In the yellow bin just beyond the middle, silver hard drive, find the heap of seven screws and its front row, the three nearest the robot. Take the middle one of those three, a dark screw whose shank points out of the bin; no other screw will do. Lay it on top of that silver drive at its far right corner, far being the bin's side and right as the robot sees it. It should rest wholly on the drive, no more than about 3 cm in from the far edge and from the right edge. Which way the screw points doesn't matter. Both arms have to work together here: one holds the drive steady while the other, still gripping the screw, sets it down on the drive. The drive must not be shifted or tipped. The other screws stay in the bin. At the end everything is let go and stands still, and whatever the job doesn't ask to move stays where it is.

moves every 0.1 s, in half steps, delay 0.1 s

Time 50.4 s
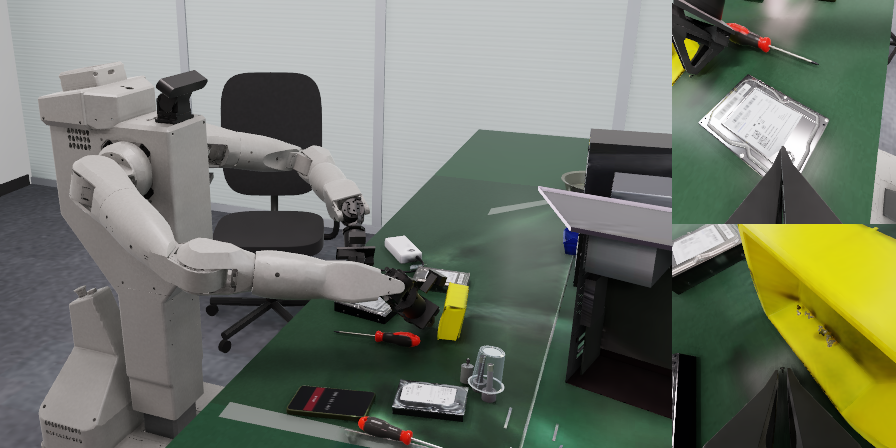C520 R559721668546570555566514426009e426672631 L514712701504567426400500494000e481675846 E500531

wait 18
R500496500
R503498501
R503498503
R504500505
R505500507
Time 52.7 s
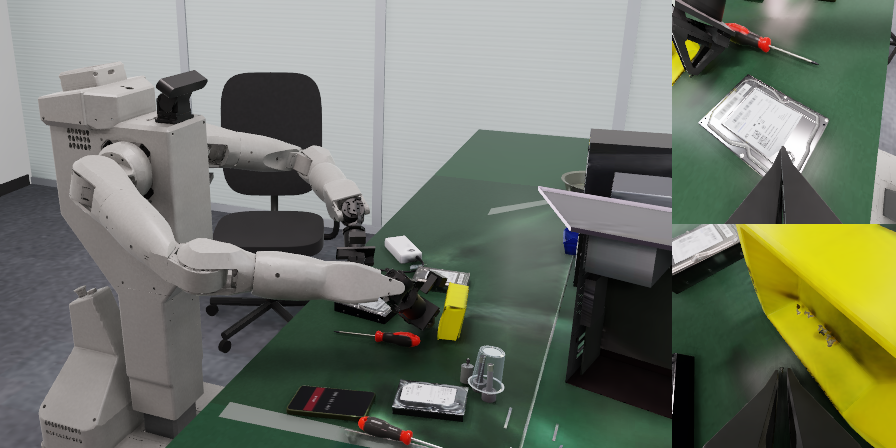C520 R559722668546570555566514426009e426672631 L514712701504567426400500494000e481675846 E500531

R504498505
hold
hold
hold
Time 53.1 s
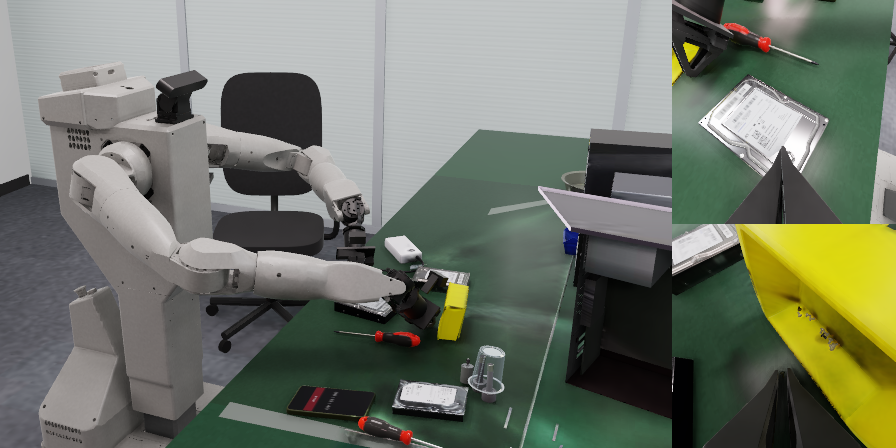C520 R560722669546570555566514426009e427672632 L514712701504567426400500494000e481675846 E500531

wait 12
R503498501
R504498505
R505500507
R505500507
R505498502
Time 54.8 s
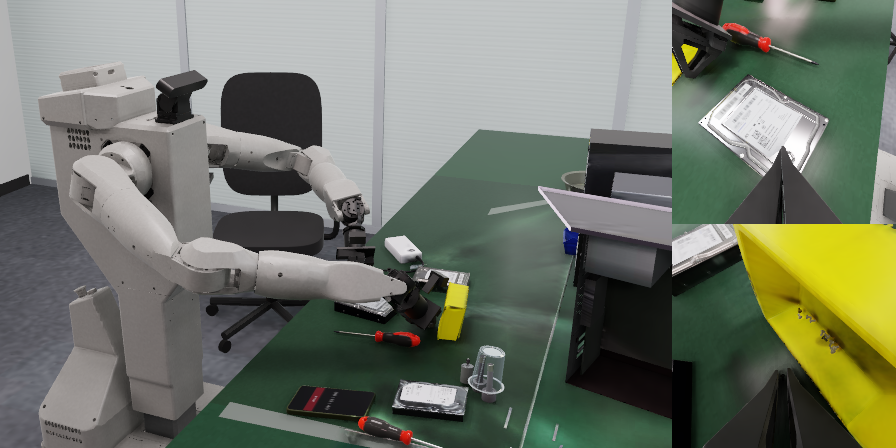C520 R560722670546570555566515426009e428672632 L514712701504567426400500494000e481675846 E500531

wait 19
R500496500
hold
hold
hold
hold
R500496500500500500495
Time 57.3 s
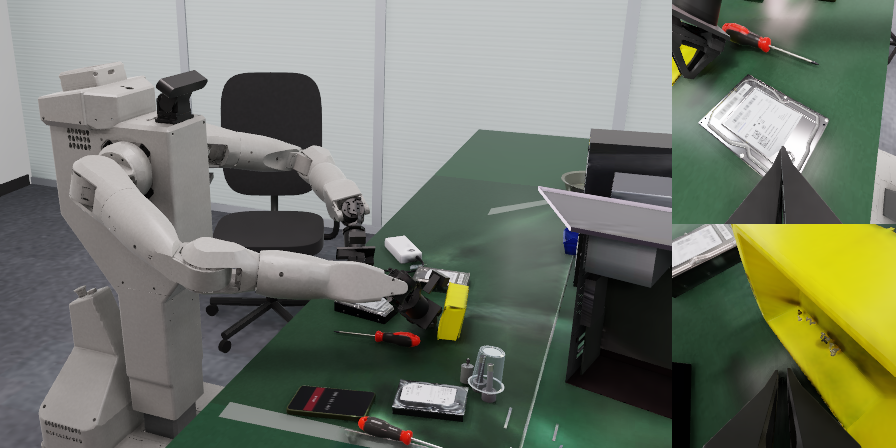C520 R561722670546570555566515427009e428672633 L514712701504567426400500494000e481675846 E500531

R500496500500500500495
hold
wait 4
R499498498500502500509
hold
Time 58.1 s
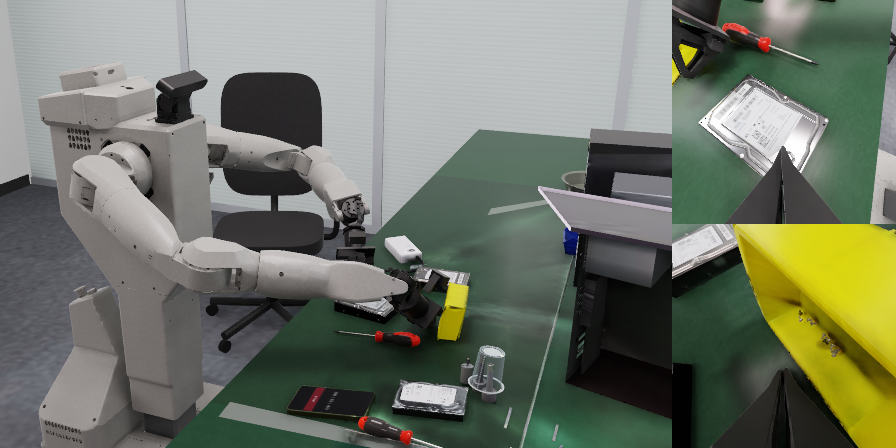C520 R561722670546570555566514426004e428672633 L514712701504567426400500494000e481675846 E500531

hold
R496498501
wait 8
L500502500
L501508497
L500512496
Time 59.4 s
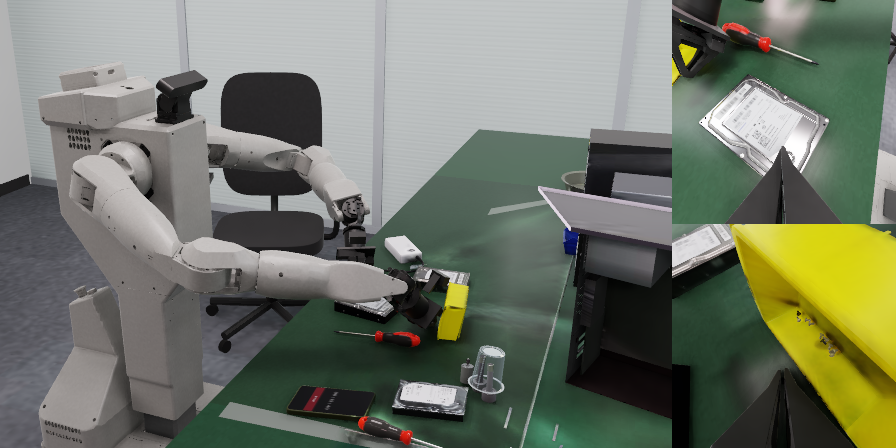C520 R561722670547570555566514426004e428673633 L515712701505567426400500494000e481675846 E500531

L498512494
L500508494e506490493
L500504494e506490493
L500500500e504490499
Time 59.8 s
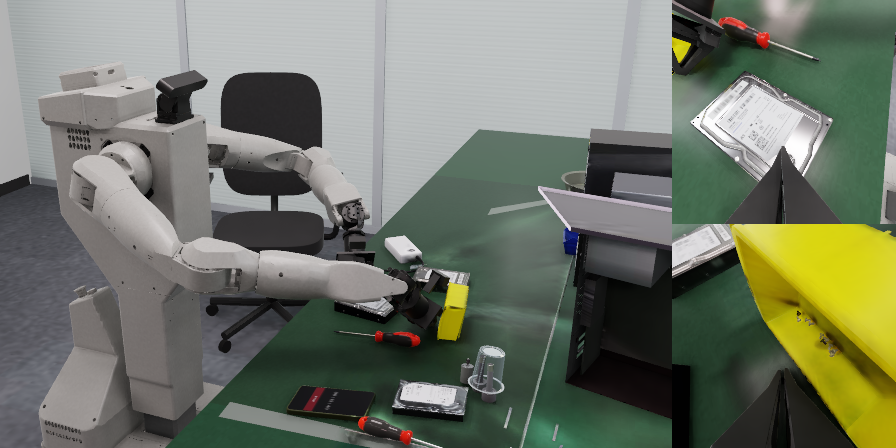C520 R561722670547570555566514426004e428673633 L514714700505567425400500494000e482676845 E500531

L499500496
L501498497
L500500496
L500502496
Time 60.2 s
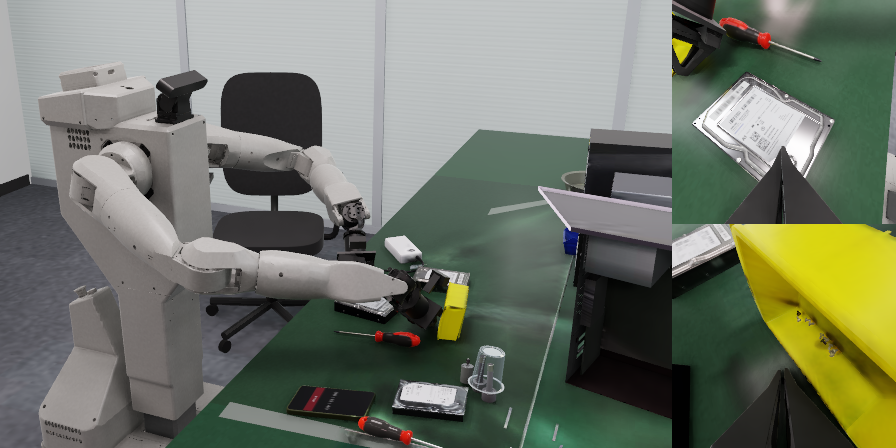C520 R561722670547570555566514426004e428673633 L515715700505567426400500494000e482675845 E500531

L500502494
L500504494
L498504494
L499506496
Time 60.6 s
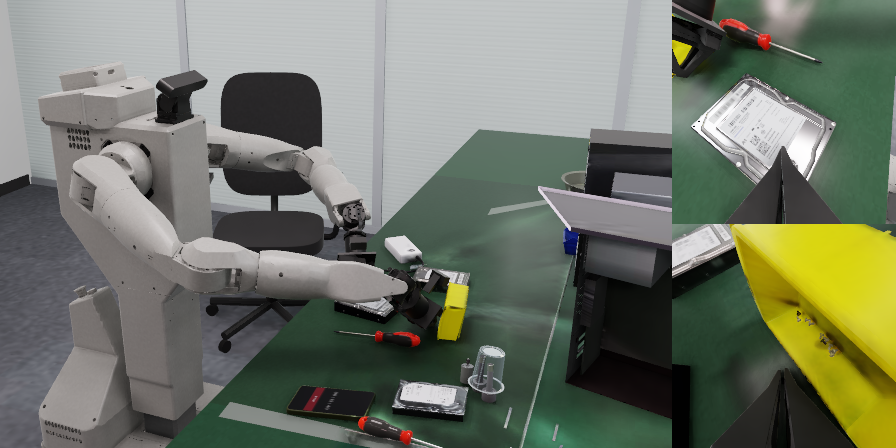C520 R561722670547570555566514426004e428673633 L515715699505566425400500494000e482675844 E500531

L499508496
L498510494
L496508495
L495508498
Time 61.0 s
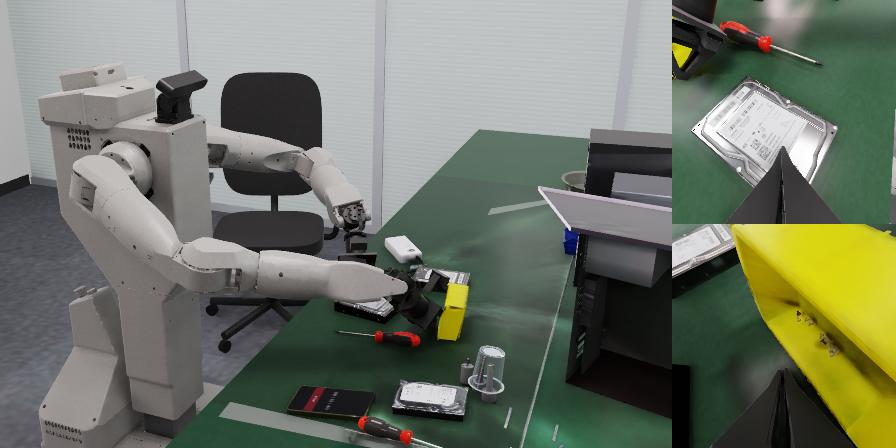C520 R561722670547570555566514426004e428673633 L515715698505566425400500494000e483676843 E500531

L495504504
L495506504
L494506502
L500500500
L500500500
R501496502
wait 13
R499496498
hold
hold
hold
hold
hold
hold
hold
R498494501
R494488502
R488488503
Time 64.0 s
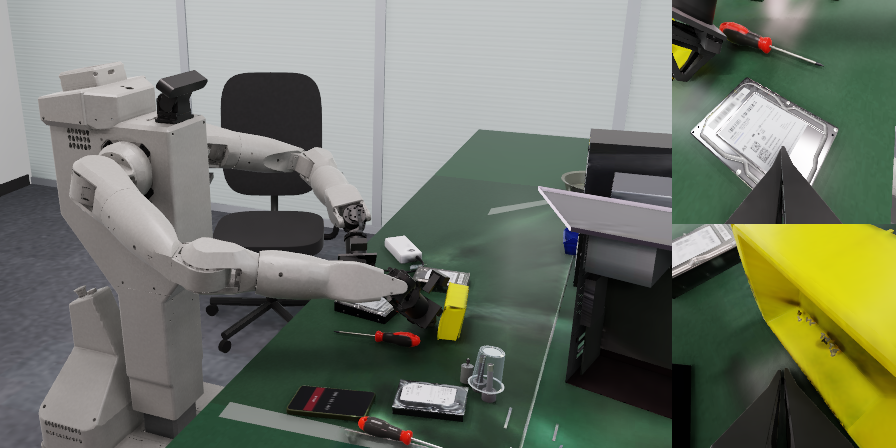C520 R560722671546570555566515426004e427673632 L515715697505566425400500494000e483676843 E500531

R484488502
R473488502
R465490503
R467490503
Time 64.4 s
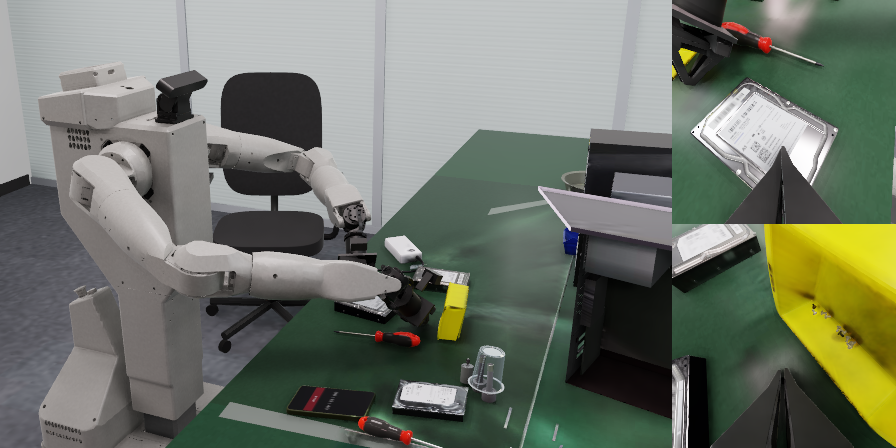C520 R554722673545570555566515427004e423673628 L515715697505566425400500494000e483676843 E500531

R481490497
R487488499
R487488501
R485488506
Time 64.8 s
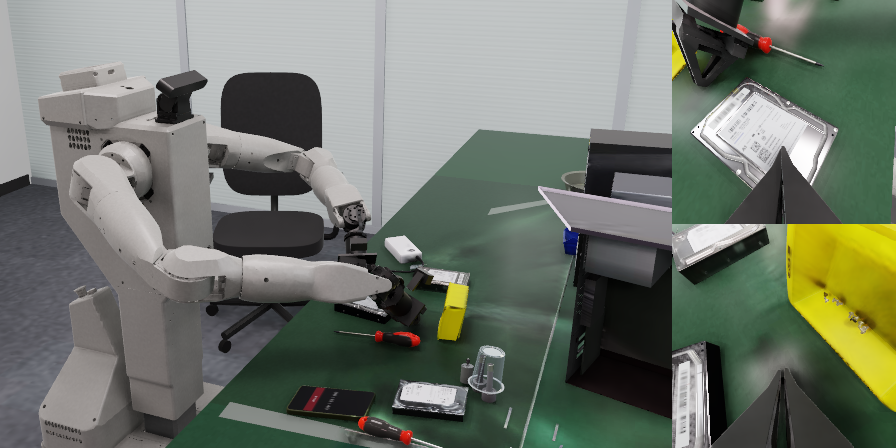C520 R550722674545570555566515426004e419674625 L515715697505566425400500494000e483676843 E500531

R489490500
R490490497
R491488499
R489488500
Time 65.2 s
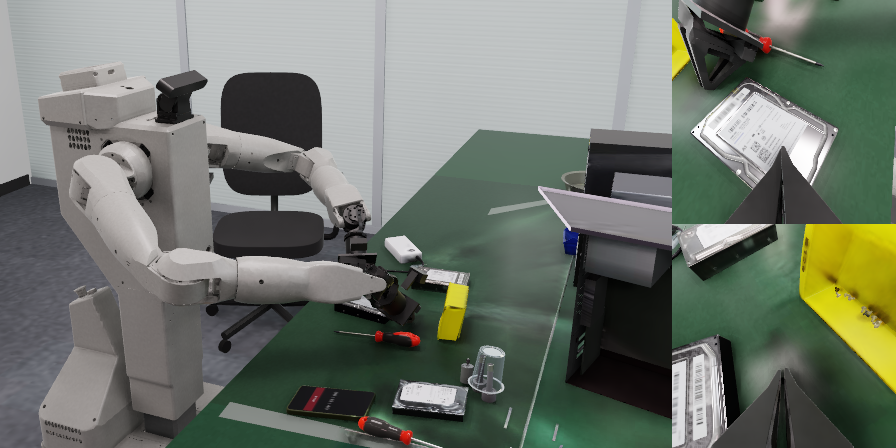C520 R547722674545571555566515426004e417675623 L515715697505566425400500494000e483676843 E500531

R495488498
R500488496
R505488496
R506488498
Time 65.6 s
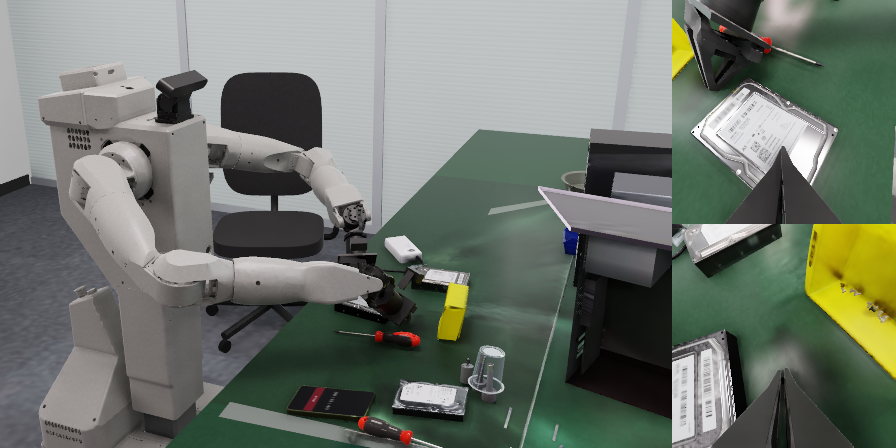C520 R546722674545571555566515426004e415675622 L515715697505566425400500494000e483676843 E500531

R507488497
R504488499
R504490499
R504492499
R502494499
R500496500
hold
R500496500
R500496500
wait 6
R502496499
R501496502
hold
R496486501
R494474502
R484456504
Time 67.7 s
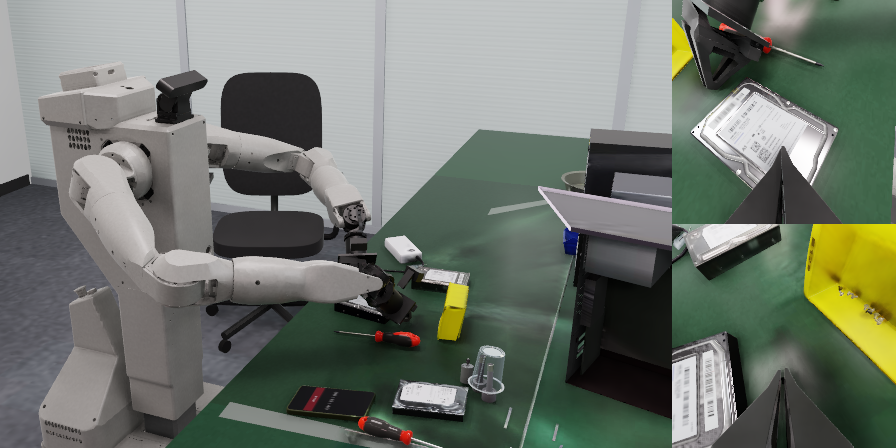C520 R545720675546570555566515426004e414674621 L515715697505566425400500494000e483676843 E500531

R479442502
R464450506
R457468506
R464488506
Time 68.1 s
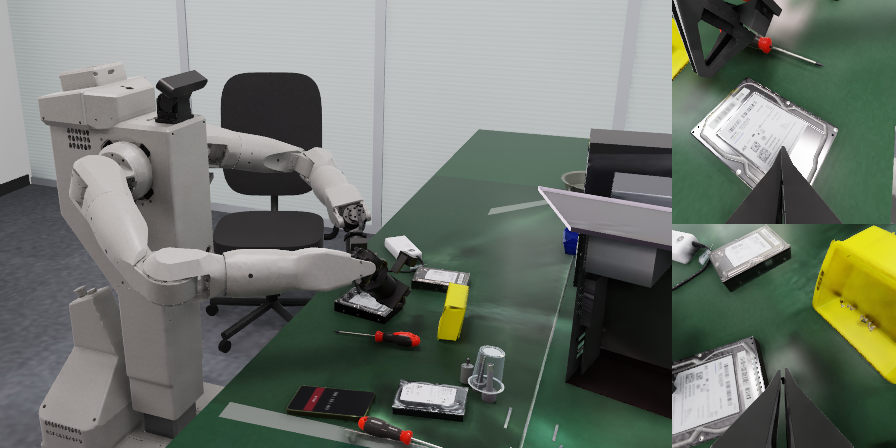C520 R540709677547569555566514426004e411672617 L515715697505566425400500494000e483676843 E500531

R467502504e479484480
R469508504e480482482
R473500507
R484488502
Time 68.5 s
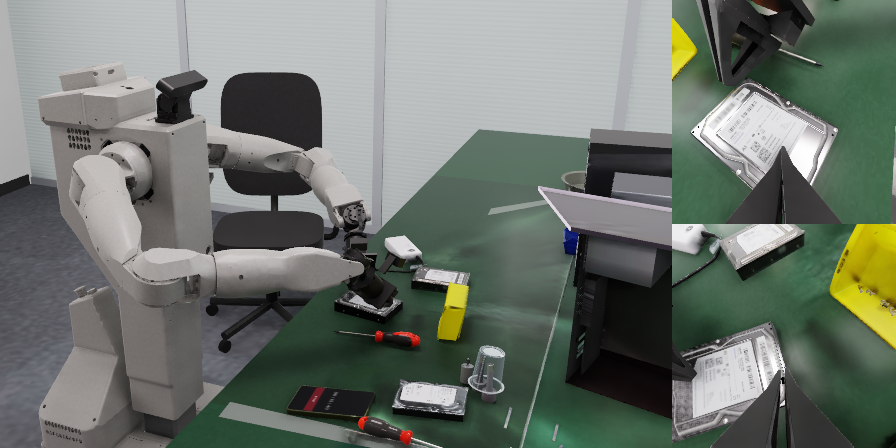C520 R533713678545570555566515426004e406671614 L515715697505566425400500494000e483676843 E500531

R486492501
R486498503
R488500503e494480490
R486504501e492478490
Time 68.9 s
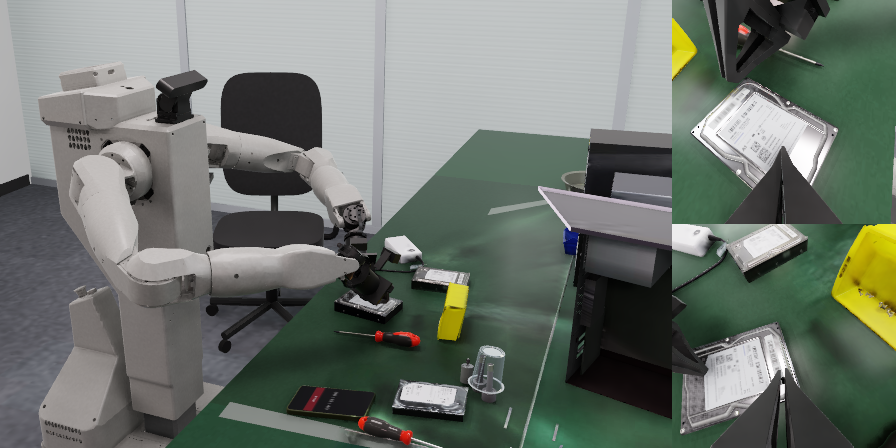C520 R531712679546570555566515426004e404670612 L515715697505566425400500494000e483676843 E500531

R486500501
R495488498
R498490501
R500494500
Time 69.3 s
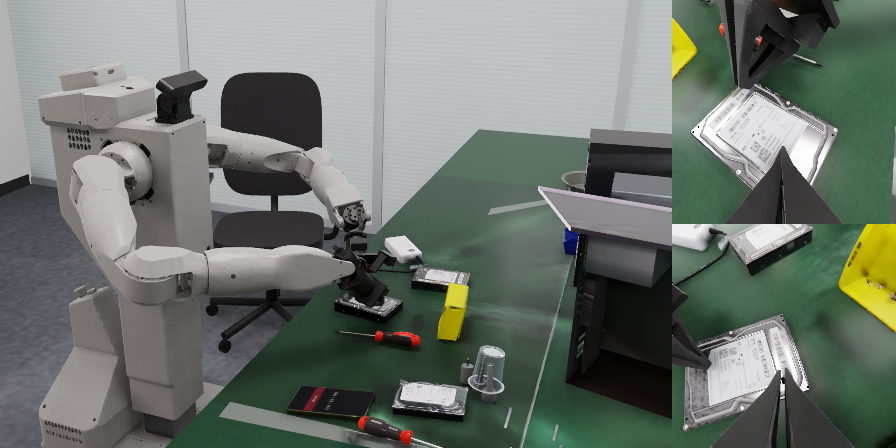C520 R529713679546570555566515426004e403669611 L515715697505566425400500494000e483676843 E500531

R500494500
R500496500
R500496500
R500496500
R500496500
R500496500
R500496500
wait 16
R502500499
R504506500
R504510500
R504510500
R503508503e506484500
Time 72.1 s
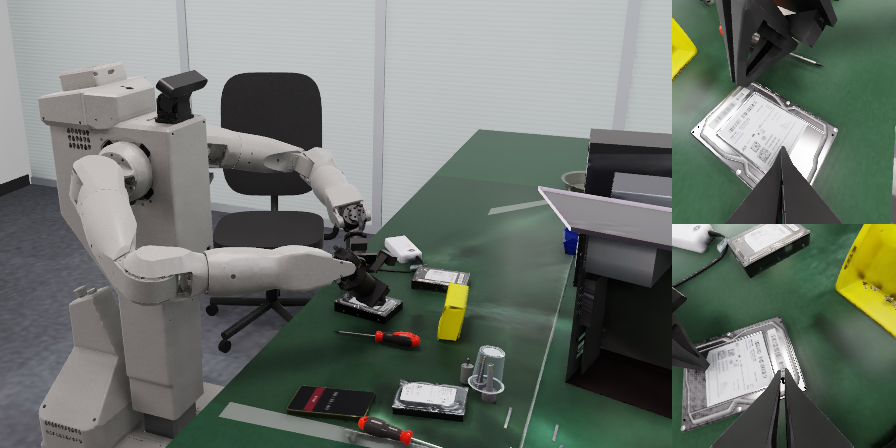C520 R530713678546570555566514426004e403669611 L515715697505566425400500494000e483676843 E500531

R501508504e506480500
R502500499
R500500500 B500500500
R500500500
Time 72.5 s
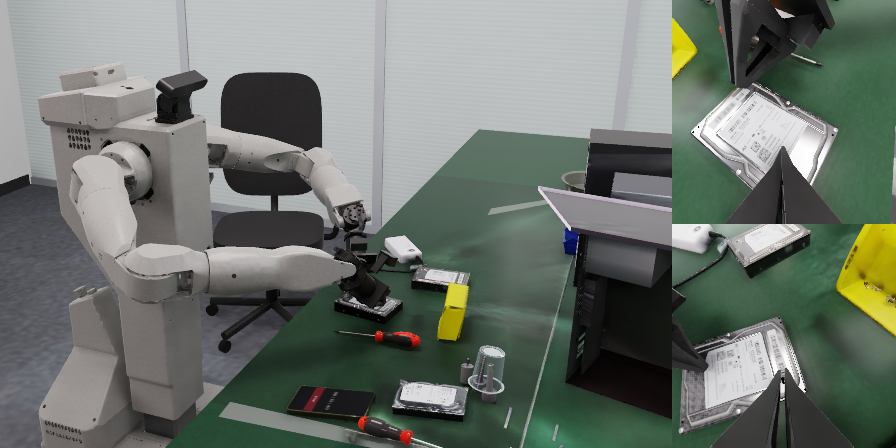C520 R530713679546569555566514426004e403668611 L515715697505566425400500494000e483676843 E500531

hold
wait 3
R501502502
R501504502
R501504504
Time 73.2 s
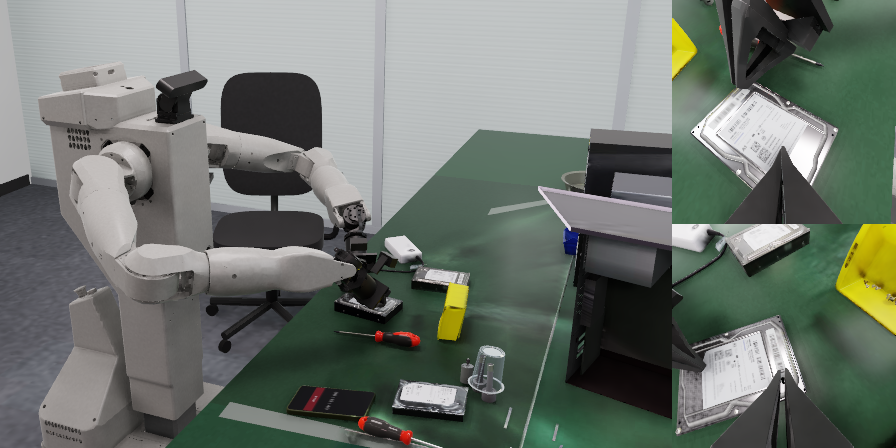C520 R530714679546570555566514426004e404668611 L515715697505566425400500494000e483676843 E500531

R501504504
R501506504e504486499
R501508504e504484499
R503500501
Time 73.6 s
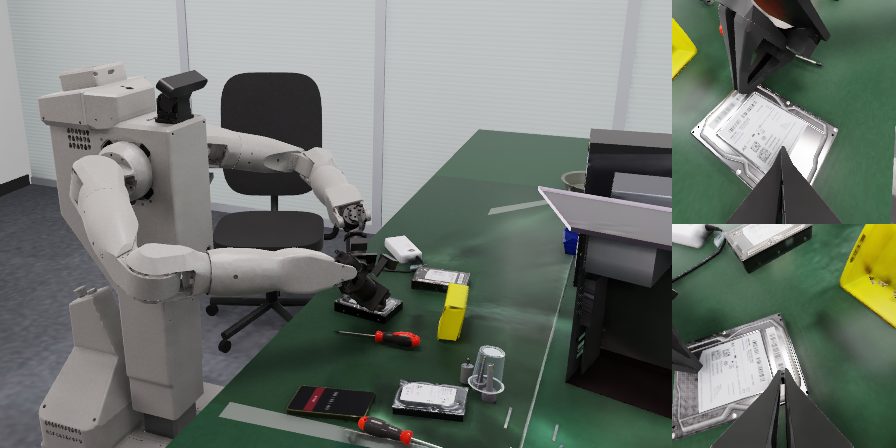C520 R530715679546570555566515426004e404668611 L515715697505566425400500494000e483676843 E500531

R503496501
R501500502
R503502503
hold
hold
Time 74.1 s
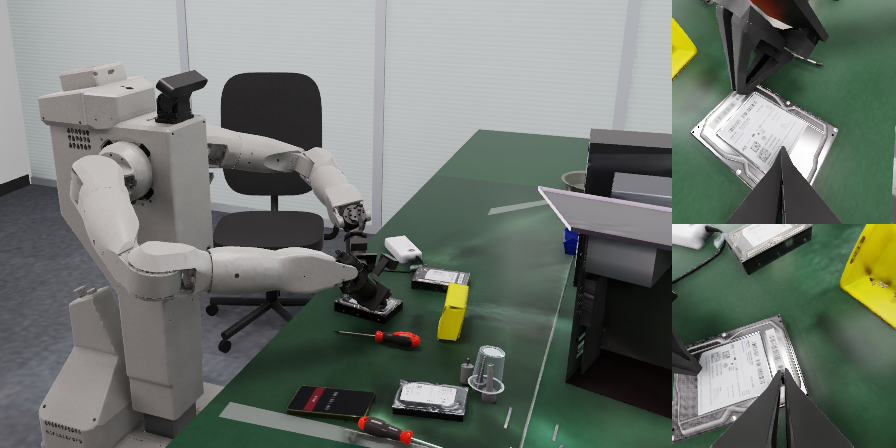C520 R531715680546570555566515426004e405667611 L515715697505566425400500494000e483676843 E500531

R501502504
hold
hold
hold
hold
hold
hold
hold
R498500501
hold
hold
R500500500
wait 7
R497500499
R496498495
R493498494
R493498492
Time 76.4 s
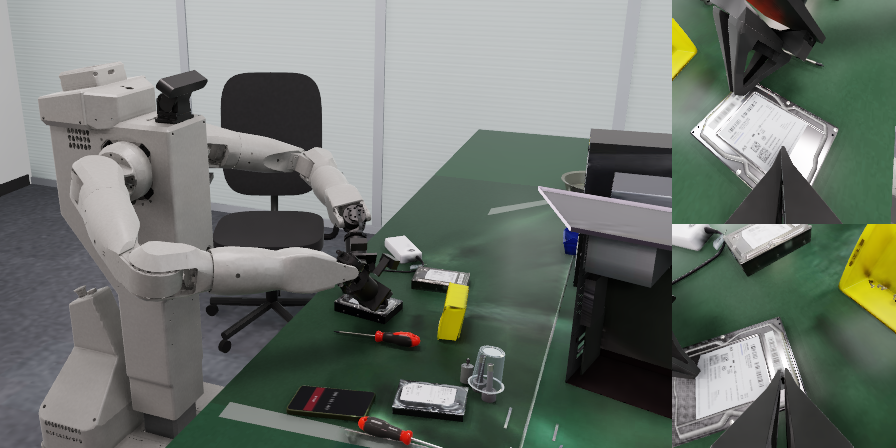C520 R531715680546569555566514426004e405667611 L515715697505566425400500494000e483676843 E500531

R493498494
R495498493
R495496493501500502514e498484494 Le505482502
R495496493501500502508e498482494 Le505480502
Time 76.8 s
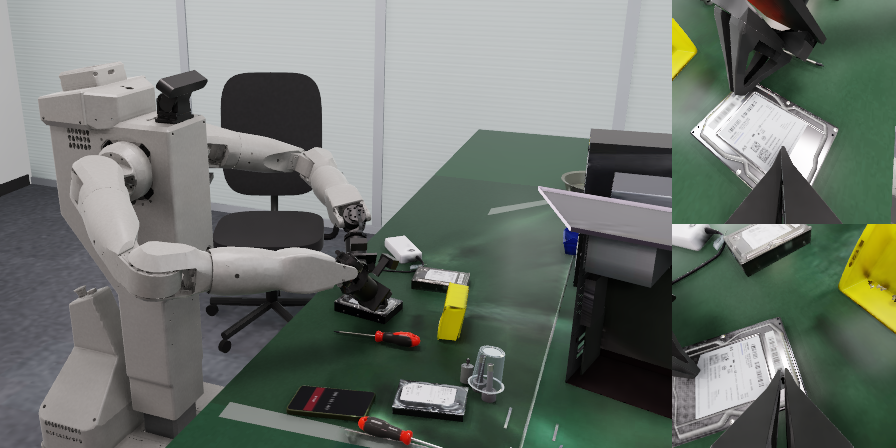C520 R531715680547569555566513426006e405667611 L515715697505566425400500494000e483675843 E500531

R494494496499500503510 L500496500
R496494500498500501506
R496490500501500502507
R496486500
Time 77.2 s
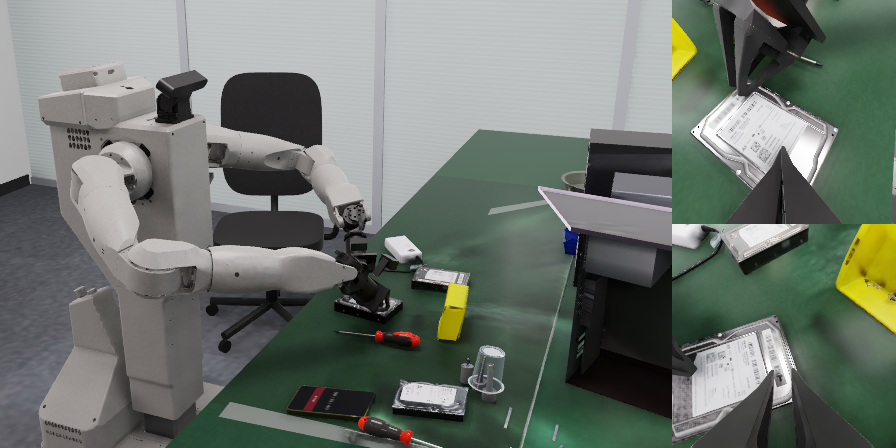C520 R531716679547570554566513426019e405665611 L515715697505566425400500494000e483674843 E500531

R496474500 L501488502
R497460499 L501480504
R495444493 L501462513e502470516
R497430486 L503444518e501462523
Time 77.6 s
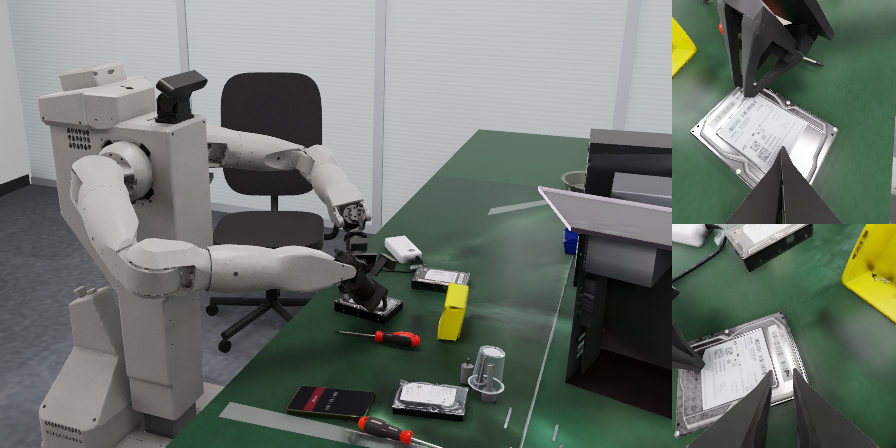C520 R529715679545571554566515426021e404664610 L515715698504567426400500494000e483673843 E500531

R488420475 L505426539
R478418466 L509412555493498494500
R478438468 L512426551493498494500
R487458473 L511450539
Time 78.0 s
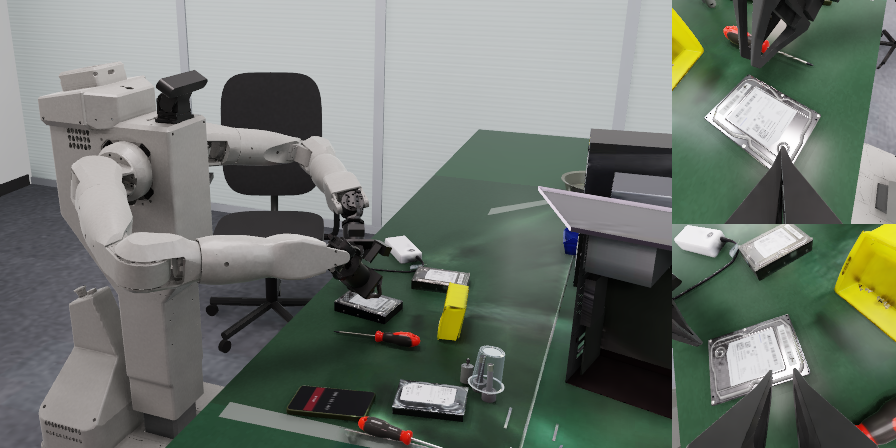C520 R525704676545571555566515426021e400660607 L513706706504567426400499494000e482668850 E500531

R493470483e487468488 L509464522
R495474493e492470490 L504468516
R501466491 L503468512
R503460492500500494500 L505470513e498470516
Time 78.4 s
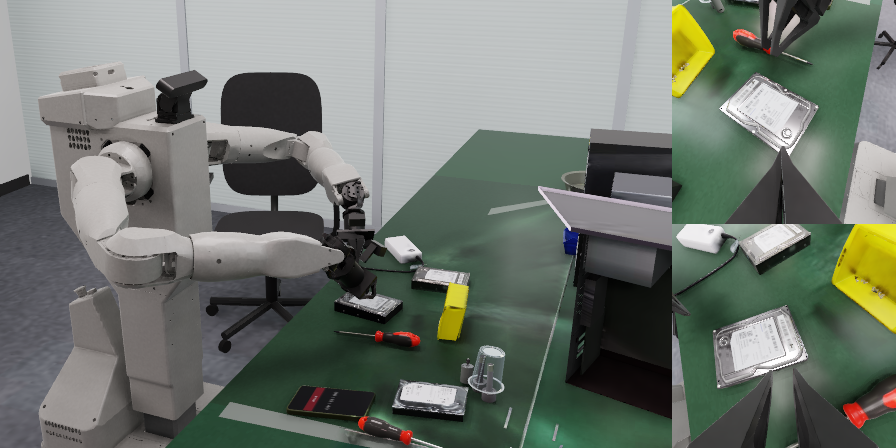C520 R522703673544571554565516426021e397657605 L514703711504567426400499494000e479664855 E500531

R500468489 L505470513e497468514
R499472492 L511460511496500495500
R499474492 L513456506495500493500
R502476495 L507466501496500495500
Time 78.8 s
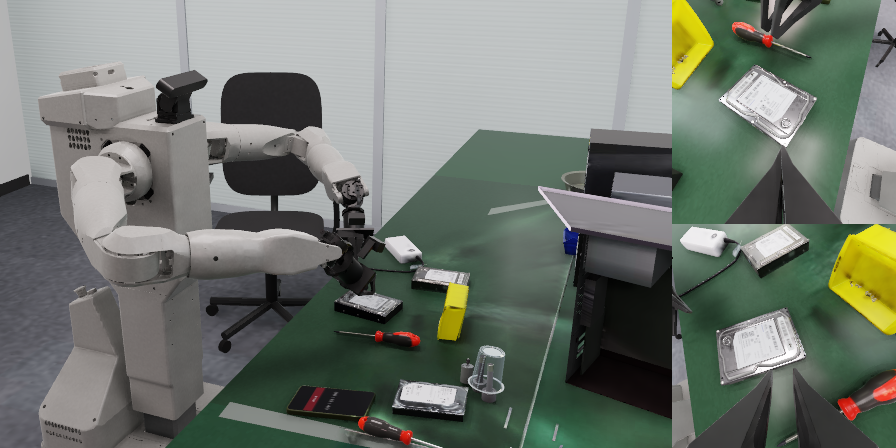C520 R521701672545571554565515426021e396656604 L514702714504568427400498493000e479662857 E500531

R505478496 L504472499
R506478498 L505474496
R506478498 L505474496
R506478498 L505474496
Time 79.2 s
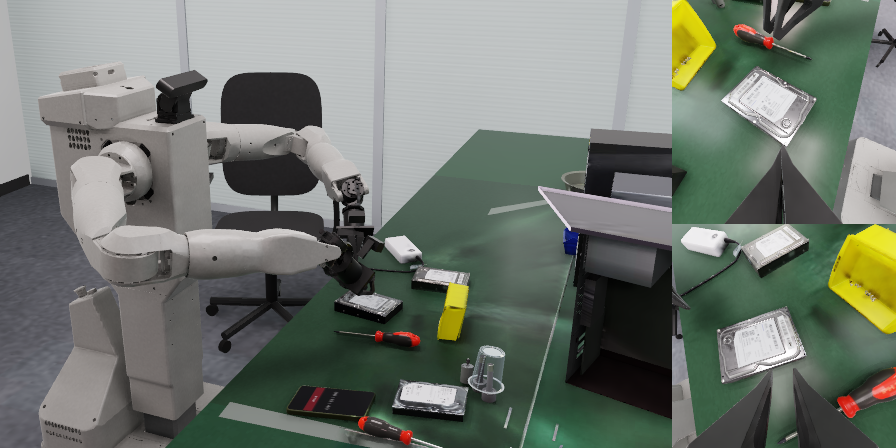C520 R521700672545571554565515426021e395655604 L514701714504568427400499493000e479661858 E500531

R504482499 L506480498
R502488499 L504488499
R500494500 L502494499
L500496500
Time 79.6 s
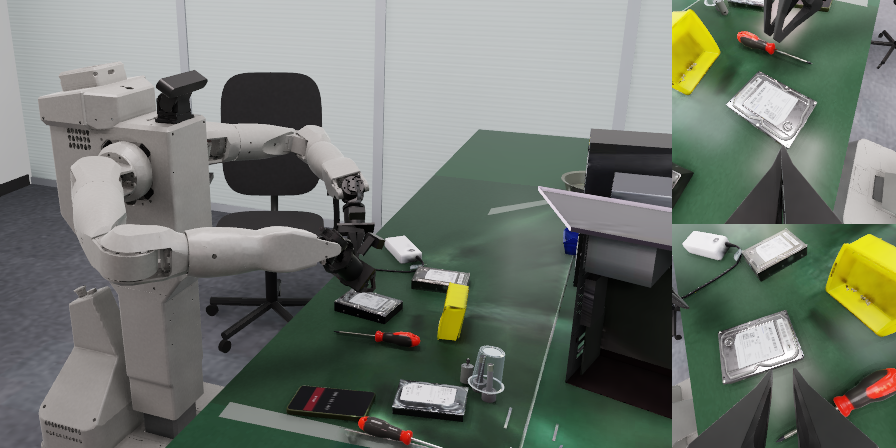C520 R521699671546571554566514426021e395655604 L514700714505567426400500493000e479661858 E500531

R500496500 L500496500
L500496500
R500496500
hold
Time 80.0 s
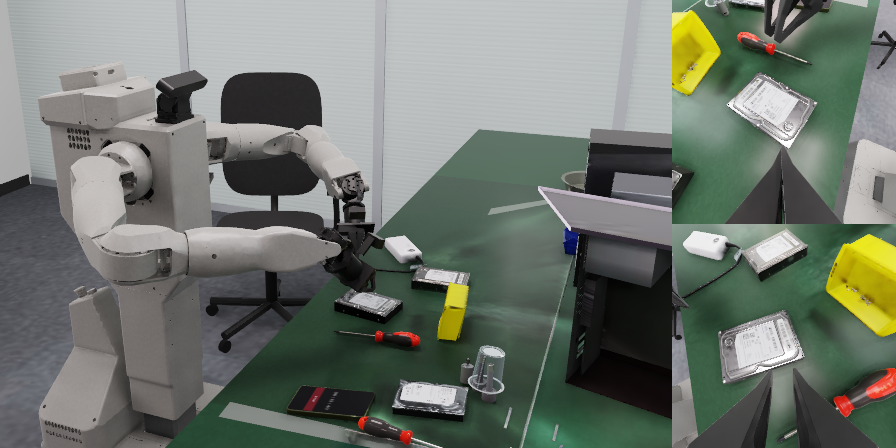C520 R521699671546571554566514426021e395655604 L514699714505567426400500493000e479661858 E500531

hold
hold
hold
hold
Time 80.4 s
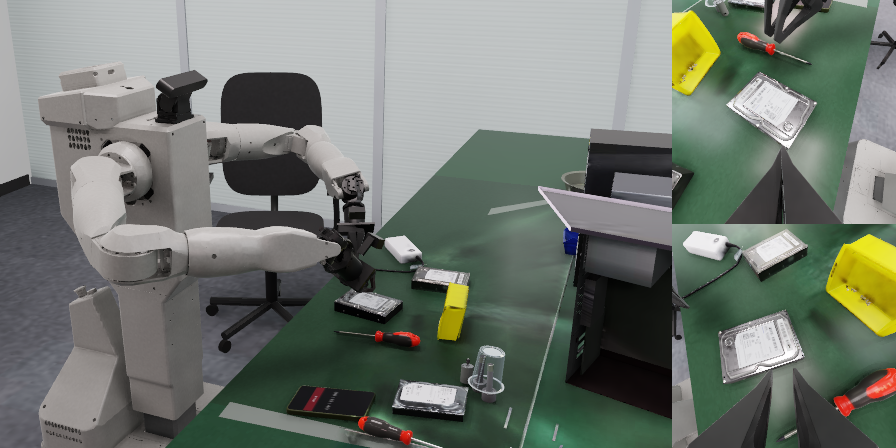C520 R521699671546570554566514426021e395655603 L514699714505567426400500494000e479661858 E500531

hold
hold
hold
hold
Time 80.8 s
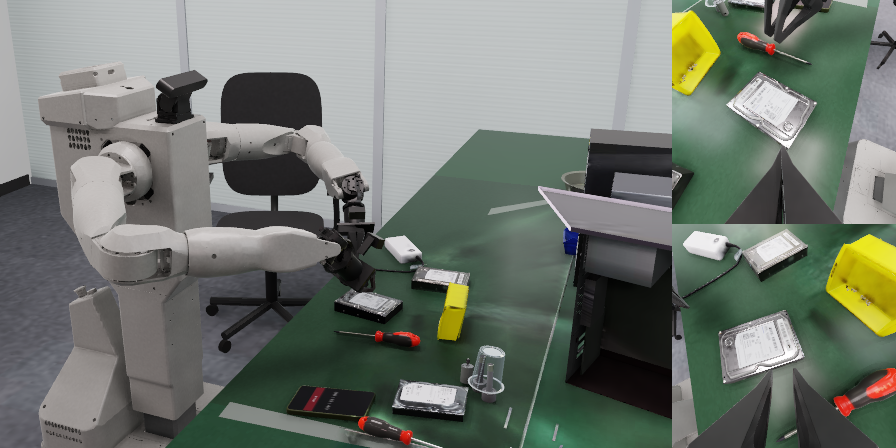C520 R521699671546570554566514426021e395655603 L514699714505567426400500494000e479661858 E500531

hold
hold
hold
L500496500
done
